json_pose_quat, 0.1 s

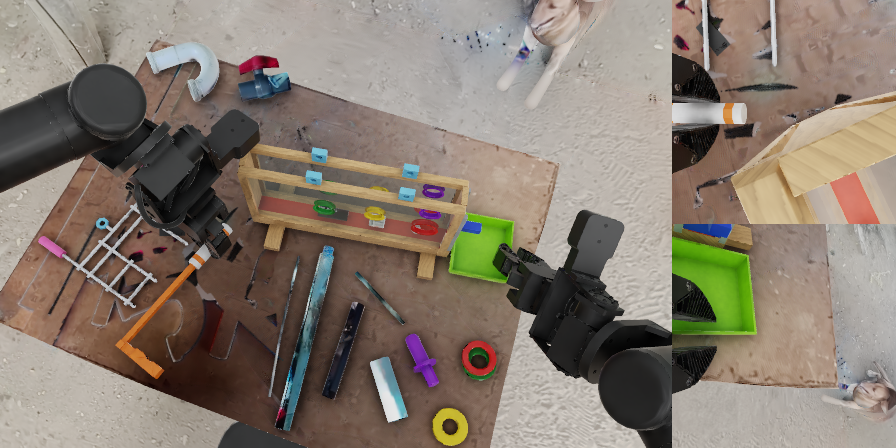R 530 -137 25, 60 28 -75, 17 -96 -22, 21. L 366 298 47, -1 0 -100, -25 -97 0, 18. Camera 151 5 845, 37 15 -92, 37 -93 0
{"right": {"position": [0.530, -0.137, 0.025], "rotation": [0.135, -0.934, -0.045, -0.328], "gripper": 0.021}, "left": {"position": [0.366, 0.298, 0.047], "rotation": [0.001, 0.992, -0.127, -0.005], "gripper": 0.018}}

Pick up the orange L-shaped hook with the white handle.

{"right": {"position": [0.531, -0.137, 0.025], "gripper": 0.023}, "left": {"position": [0.372, 0.298, 0.062], "rotation": [0.002, 0.992, -0.129, 0.003], "gripper": 0.000}}
